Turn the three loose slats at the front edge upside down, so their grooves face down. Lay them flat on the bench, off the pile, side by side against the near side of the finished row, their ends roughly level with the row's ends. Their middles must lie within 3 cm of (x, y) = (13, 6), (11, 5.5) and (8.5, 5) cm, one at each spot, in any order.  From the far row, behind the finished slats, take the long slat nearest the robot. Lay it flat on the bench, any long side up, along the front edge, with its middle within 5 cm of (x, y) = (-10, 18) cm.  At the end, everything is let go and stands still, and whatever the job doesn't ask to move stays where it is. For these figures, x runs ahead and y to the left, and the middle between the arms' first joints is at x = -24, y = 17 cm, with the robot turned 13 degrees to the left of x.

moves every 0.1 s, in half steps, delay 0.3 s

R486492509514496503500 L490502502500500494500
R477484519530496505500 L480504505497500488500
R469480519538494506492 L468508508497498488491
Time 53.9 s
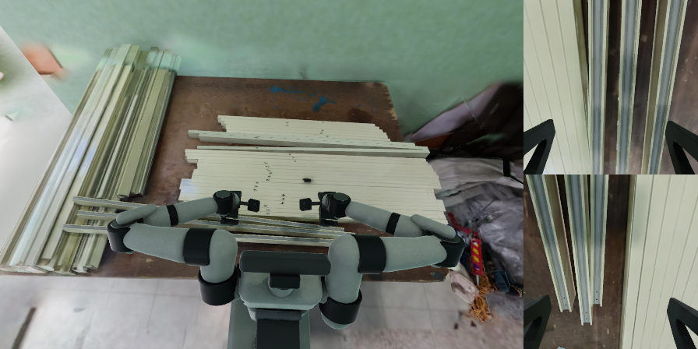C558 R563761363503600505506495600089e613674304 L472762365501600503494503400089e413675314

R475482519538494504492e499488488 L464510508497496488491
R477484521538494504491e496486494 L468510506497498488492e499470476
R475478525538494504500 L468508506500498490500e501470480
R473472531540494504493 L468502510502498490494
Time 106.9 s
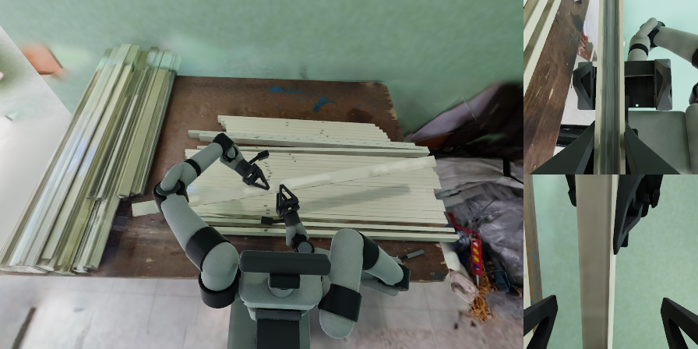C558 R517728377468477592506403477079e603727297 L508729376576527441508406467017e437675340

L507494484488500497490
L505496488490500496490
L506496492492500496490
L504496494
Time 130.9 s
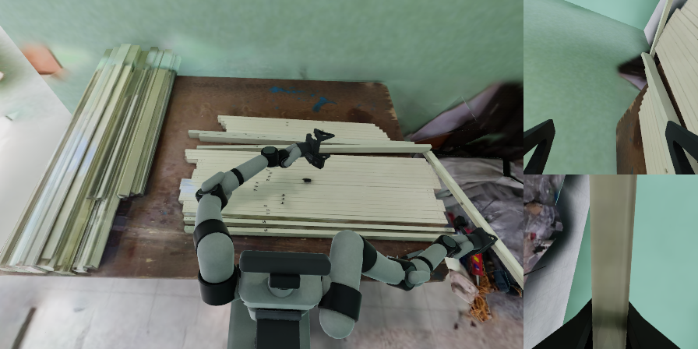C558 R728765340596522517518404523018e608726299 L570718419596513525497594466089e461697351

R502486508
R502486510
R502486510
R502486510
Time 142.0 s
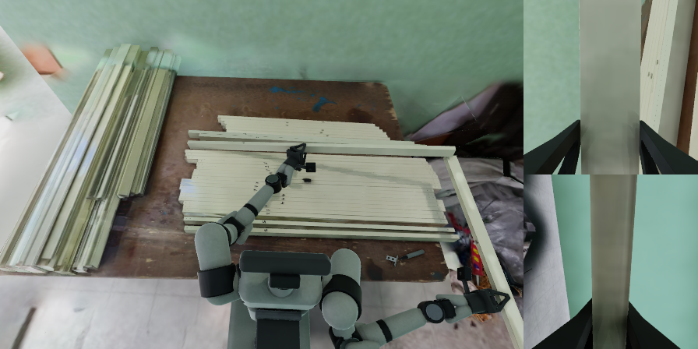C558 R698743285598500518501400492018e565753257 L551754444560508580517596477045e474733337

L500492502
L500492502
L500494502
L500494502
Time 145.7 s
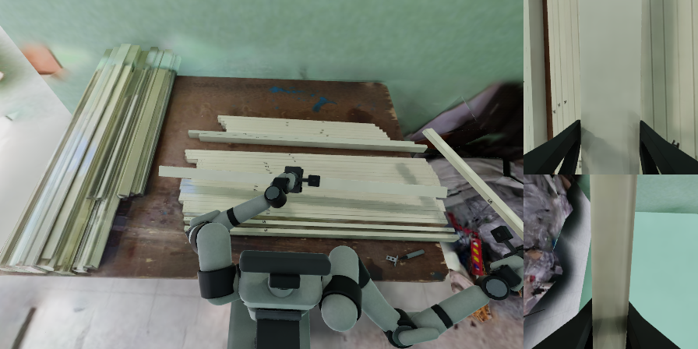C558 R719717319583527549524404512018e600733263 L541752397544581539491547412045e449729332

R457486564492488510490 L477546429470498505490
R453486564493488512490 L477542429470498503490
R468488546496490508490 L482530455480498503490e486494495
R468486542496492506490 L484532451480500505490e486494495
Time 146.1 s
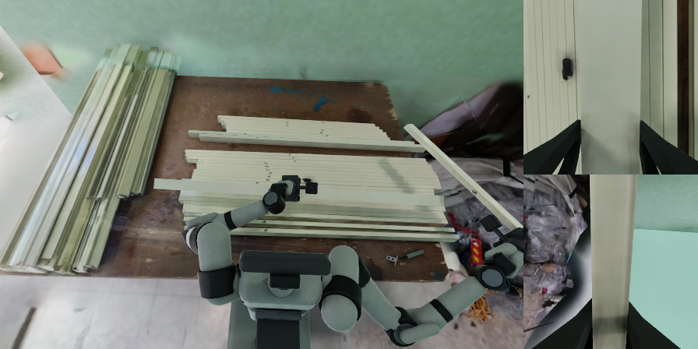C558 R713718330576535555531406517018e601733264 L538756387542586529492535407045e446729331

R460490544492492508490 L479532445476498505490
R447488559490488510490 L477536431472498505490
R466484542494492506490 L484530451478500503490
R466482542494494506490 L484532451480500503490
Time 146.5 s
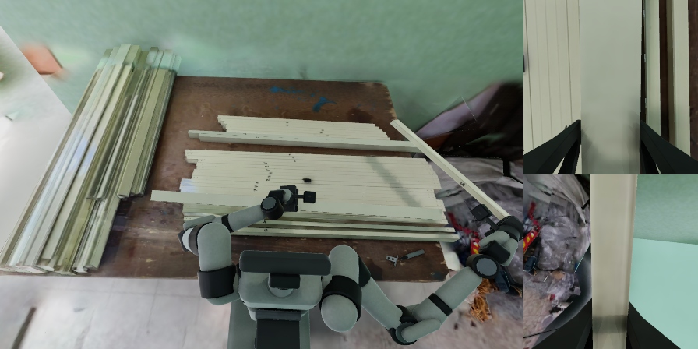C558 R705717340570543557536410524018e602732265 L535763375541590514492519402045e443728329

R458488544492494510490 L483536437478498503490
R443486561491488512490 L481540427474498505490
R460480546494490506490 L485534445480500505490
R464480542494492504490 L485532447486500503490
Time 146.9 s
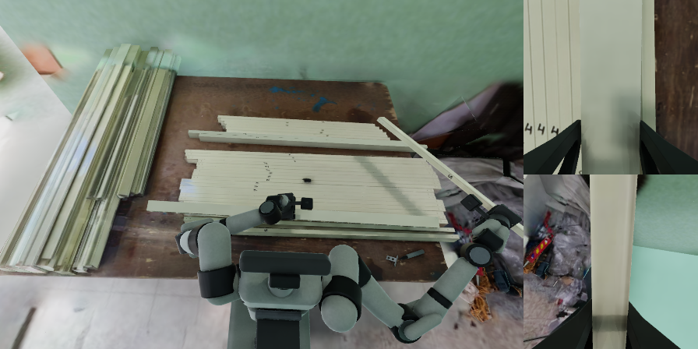C558 R698716348564551558541414531018e604731266 L532767366539592504493508401045e441729327

R460488542492494510490 L483532439488500501490
R445488557491490512490 L481538427486500503490
R462478544496492504490 L481534447488498505490
R464478542494492504490 L484530455494498502490
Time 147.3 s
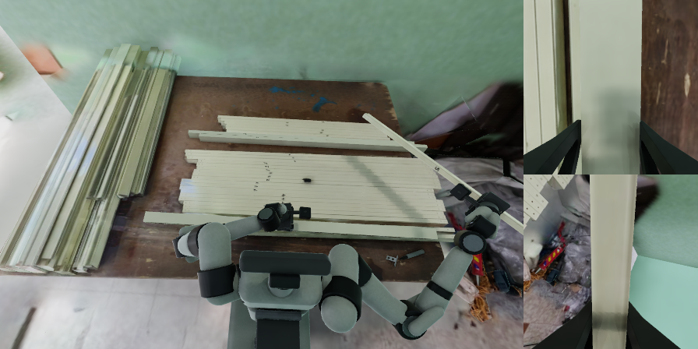C558 R689715357557558558544419538018e606728268 L530772355538592495493498400045e438730323

R458488544492492510490 L486528449
R445486555489490513490 L485536429
R443476559490488508490 L482546417494500502490
R447474559492490508490 L481540433
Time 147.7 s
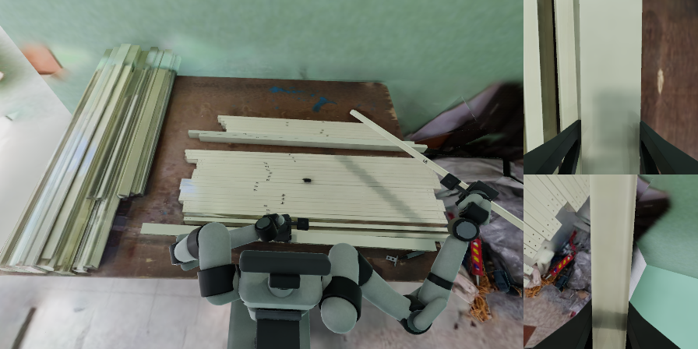C558 R681714366550564558547424544018e609725271 L528776346538592492493494400045e436733317

R447478557492490510490 L483538433e480502461
R464482536494494506490 L488526453e487498479
R464478538494492506490 L490526454496502502490
R458484544492492510490 L492530454
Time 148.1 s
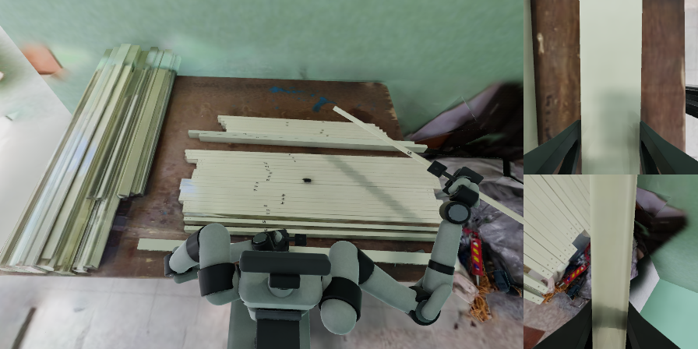C558 R670713377540572556549431553018e613719277 L525783332538592493494495400045e432735308

R448482553490490510490 L492534450502502500490
R450476552490492508490 L492538454500502502490
R450472552490492510490 L492536468504500502490
R448472553490490510490 L493536478506500502490
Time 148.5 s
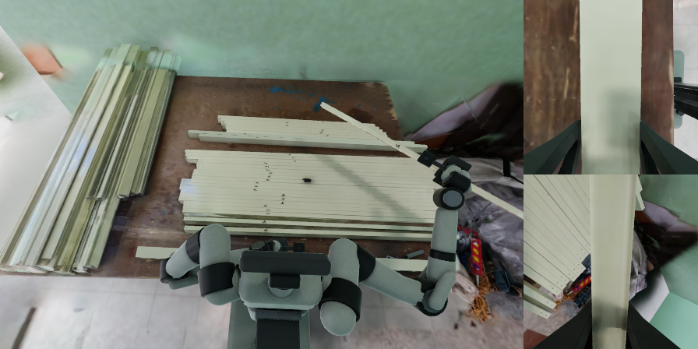C558 R662712385532578554550438560018e616713282 L524788326538592495494497400045e430735304

R472474533496494506490 L495526480
R471474531496496506490 L491522482
R464482540494496508490e507418526 L496516490
R448482549492490508490e505390530 L498516490
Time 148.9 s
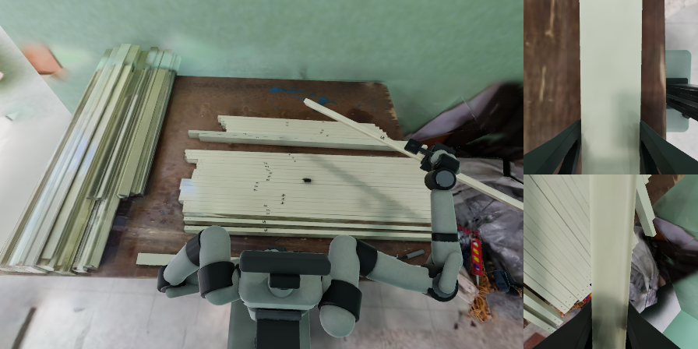C558 R651711396522584549550447568018e620701289 L524792322538592499494501400045e429736298

R446476541492490504490 L496518490e498496506
R447470533494490504490 L496516490e496494508
R453462528500490502490e491472524 L494516492
R451468522502490502490 L494514492498502502520
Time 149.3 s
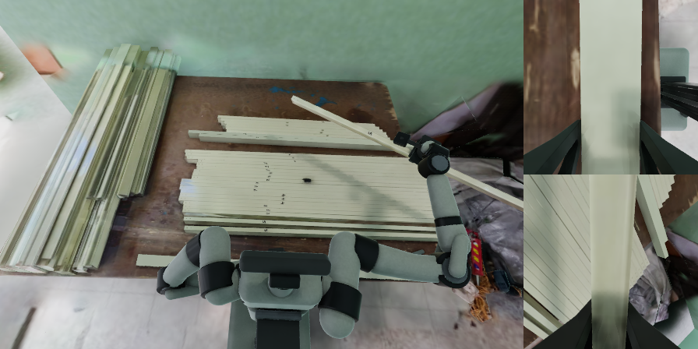C558 R641714403512589544550456575018e621688294 L523794320538592498494501400045e428736297

R440502511496490504490 L495512488496502502520
R430532501488488507490 L495512486496502502519
R432532499490488504490 L477490487494502494500
R432524497492488504490 L461466490493502484500
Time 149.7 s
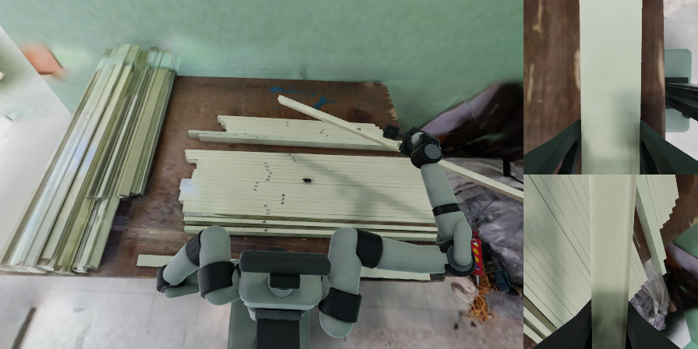C558 R632710408509590543546458578018e620680298 L523795321538592499494502400045e428735298

R434520497494488502490 L447458490493500482500
R440524495492488502490 L430472497495500486507
R436528495492488502490 L418482512499500488507
R434528495492488502490e495504514 L416492504497500488500
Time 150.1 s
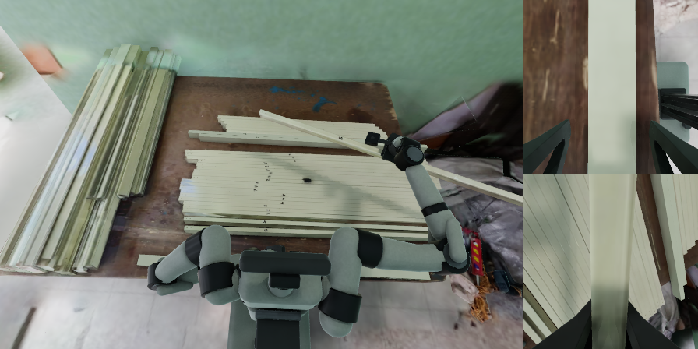C558 R617720407501594535539467586018e619683300 L522788321549587498493501400063e421726299

R454514498496492502490e494494510 L440500497496498496500
R456508500496492502490 L436504497494498496507
R448510502496490502490 L434496497493500488507e489406486
R434524497492486502490 L406502500494500490500e493394480
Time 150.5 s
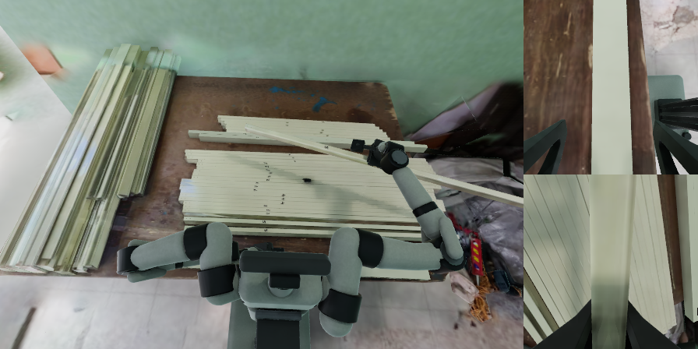C558 R605728404497596528533475591018e618685302 L511781322560580497493502400070e410700303

R446518497494490504490 L426510502
R452516498496492502490 L432504505498500494508
R448518498494490500490e489500521 L428496497493500486508
R434528495492488502490e487502525 L402502497491500488500
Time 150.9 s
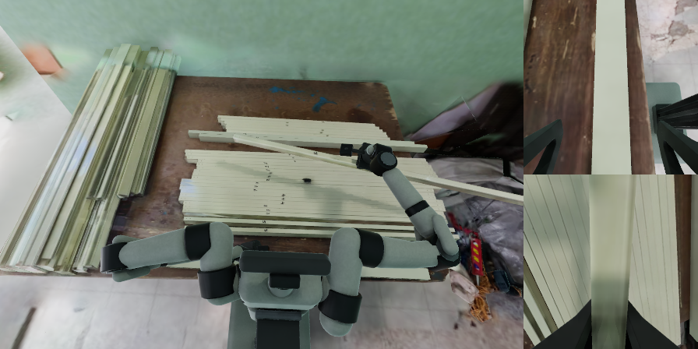C558 R595733403494597524527479594018e617687305 L501779323567574497494502400076e408684300

R428524497492488504490 L406502494492500490507
R436520503494488502490 L416496496493500488507
R434522501492488502490 L416498494491500486500
R454516500494492502490 L436506491492500492500
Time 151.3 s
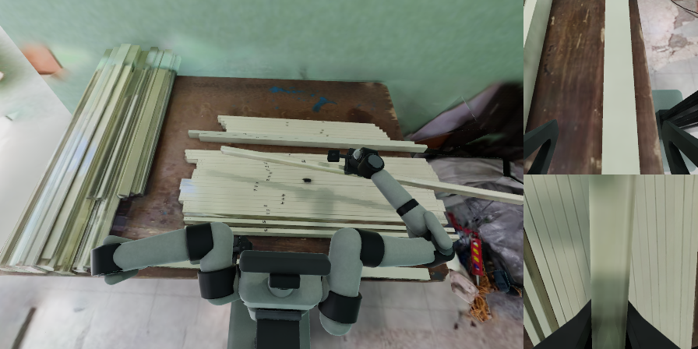C558 R584740401492598517521485597018e615689308 L490775325576565497493503400085e408675297

R456516500494492502490e487494521 L465512488494500502500
R448520498494490502490e483492525 L489508484494502502500
R438524499494488504490 L489508486
R428526497494488506490 L485512487494502504500
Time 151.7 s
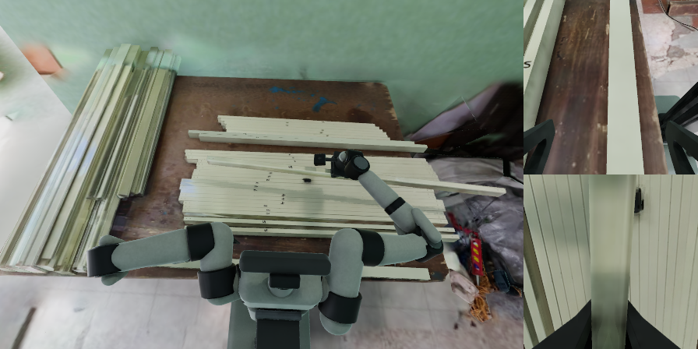C558 R573745401489599512513489599018e612693313 L478773327581558497494503400090e408672296

R430530491492488504490 L487510487494502502500
R439530489492490502490e479506527 L487510487494502502500
R451530474494492500490e489496515 L489510486494500502500
R456526464498494502490 L487512487494500504500
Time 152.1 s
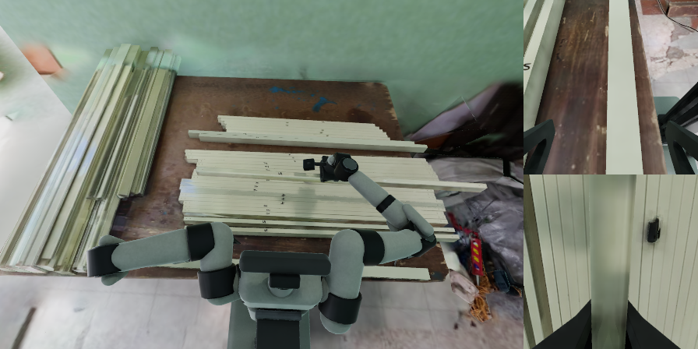C558 R562751399486599506506495600018e609694317 L478773327582558496494502400090e408672296

R467516470 L487512487494500504500
R476520453 L487510489
R491526440 L485512489
R493530430 L485512489
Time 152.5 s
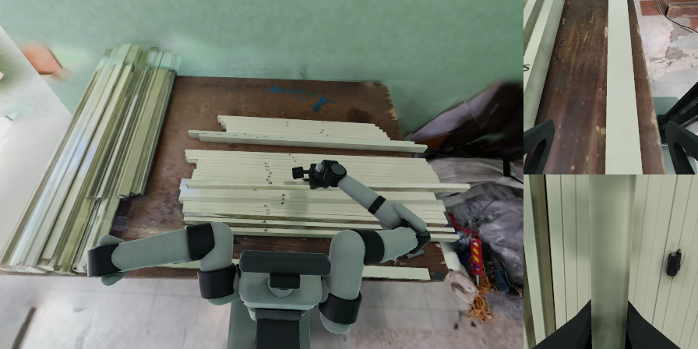C558 R552758393485599502501498600018e608696318 L479773327582557496494502400090e408672296

R495530428498502500490 L485510489
R499526428 L485512489
R500526426500504500490e518474467 L485512489
R502518450e509472482 L485510489
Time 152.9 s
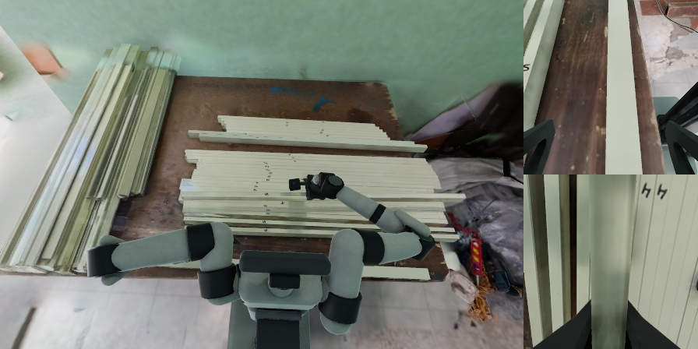C558 R549763382484599503500497600018e610696314 L479773327582557496494502400090e408672296

R504514454 L487510489
R502508454506502498490 L485512489
R497520430 L487512489
R500536422496502500490e507476474 L487510489
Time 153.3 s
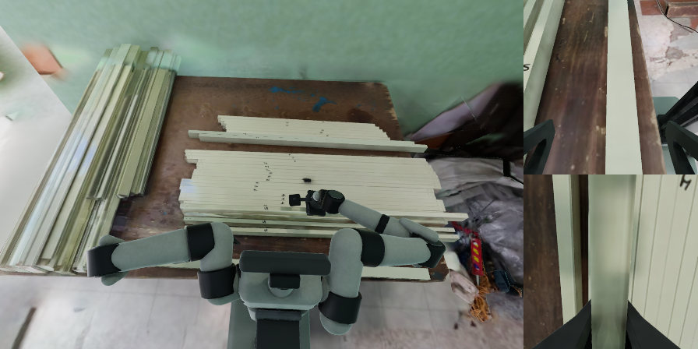C558 R549768369484599502503498600018e613693308 L478773327582558496494502400090e408672296

R503536430e505474480 L487512489
R503522446502504500490 L485512489
R498522464502500500490 L485510489
R490532458 L485510489
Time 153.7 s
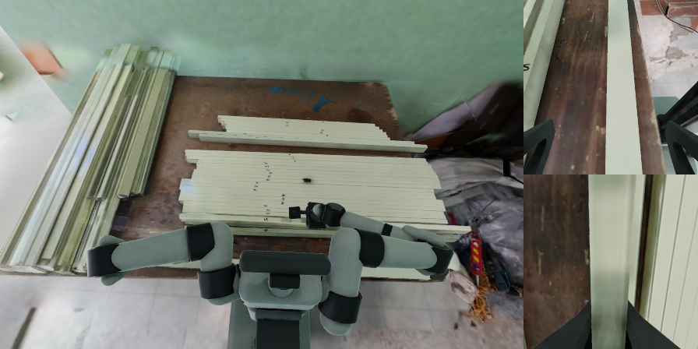C558 R549773356484599504505497600018e615691303 L478773327582558496494502400090e408672295

R494536464e494496508 L485512489
R497524480e493486512 L487512489
R498514498498498500490 L487510489
R491508514502496500490 L487512489
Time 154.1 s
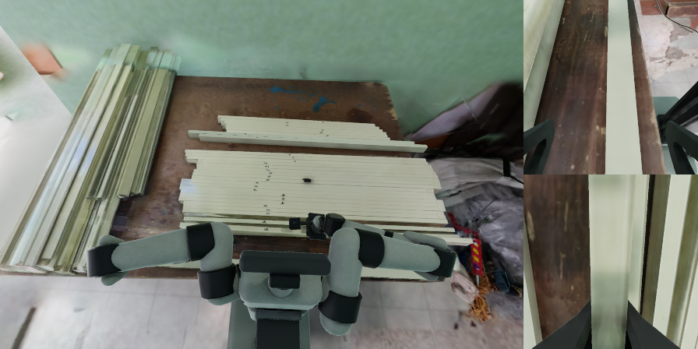C558 R549778348484599505505496600018e616689300 L478773327582558496494502400090e408672295

R488518497 L487512489
R494520490494498500490e493498516 L487510489
R493518488494498502490e491492516 L487510489
R494508498 L488510491
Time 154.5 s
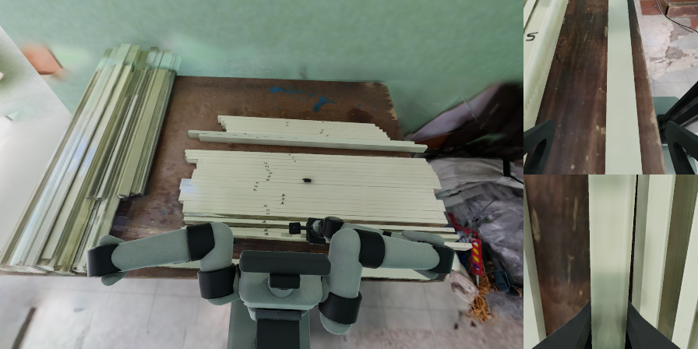C558 R549781346485599503506497600018e615688302 L478773327582558496494502400090e408672295

R490504508502496500490 L487512489
R492510498 L487512489
R494512496496496500490 L487512489
R498508494e494494510 L487512489
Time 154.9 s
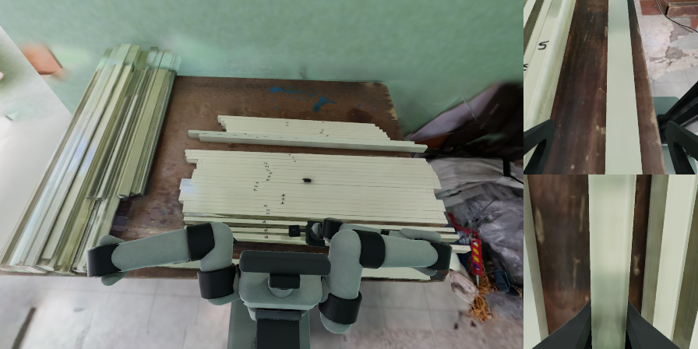C558 R549785344485599501505500600018e613688304 L478773327582558496494502400090e408672295

R498506496e494492508 L487510489
R494498500 L490508490
R494498504 L490506494
R496498502 L492506494
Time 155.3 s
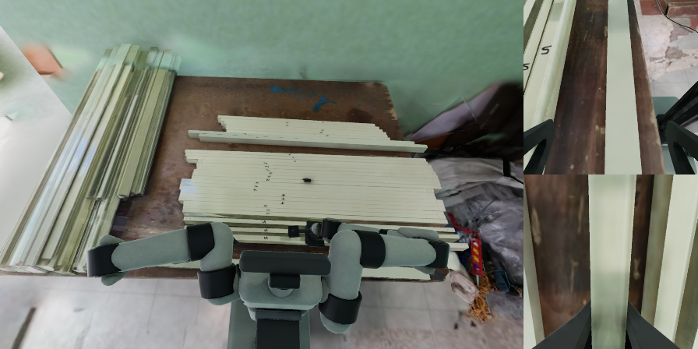C558 R549786344485599500504500600018e613688305 L478773327582558496494502400090e408672295

R496500500 L492506494
R496500500 L492506494
R496500500 L492506494
R496500500 L492506494
R496500500 L492506494
R496500500 L494504496
L496504498
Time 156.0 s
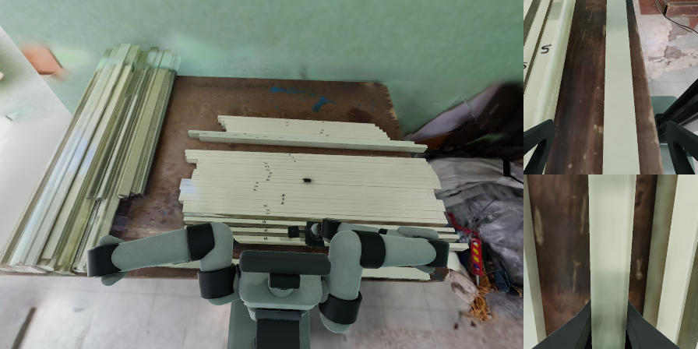C558 R549786344485599500504501600018e613688305 L478773326581558495493501400090e408672295

hold
hold
hold
hold
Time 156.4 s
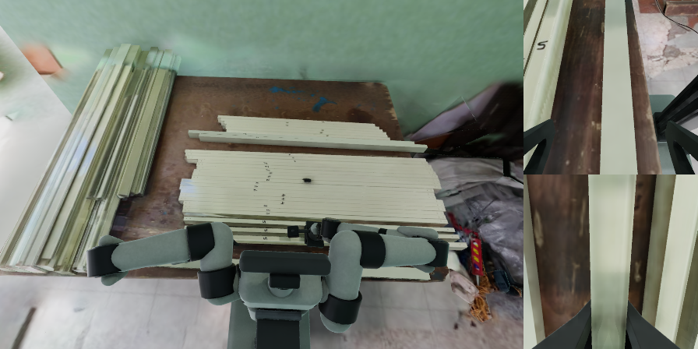C558 R548786344485599500503501600018e612688306 L477774326581559495493500400090e408672295

R500506504
R500514508
R501518512500498502490
R498520510
R498520504
R498520502e493506512
R498520498e492504510
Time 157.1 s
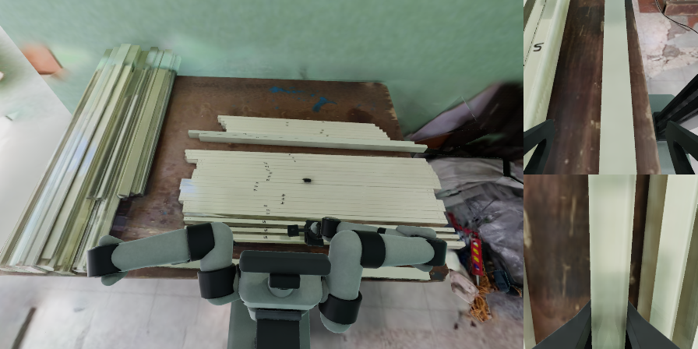C558 R548789346484599500503501600018e612689307 L477774325581559495493500400090e408672295

R498516500
R498508502502500500514
R498504500502500500508
R498502500500500500507
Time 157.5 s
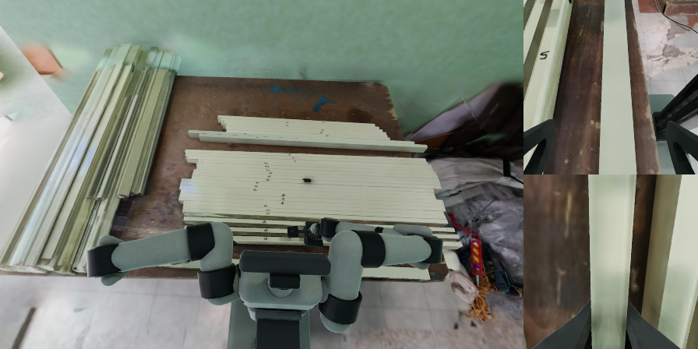C558 R548793346484599499502502600018e611691308 L477774325581559495494500400090e408672295

R500504498
R500504496
R500504496
R504472496502500500500
